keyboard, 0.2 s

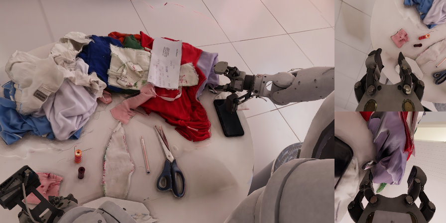R 412 766 686, -83 44 34, -41 -90 16, 101. L -75 655 142, -45 82 34, 61 0 80, 41. Camera 822, 24 81 53, 96 -28 0

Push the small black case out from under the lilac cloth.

R> d6 r7 s5 x1
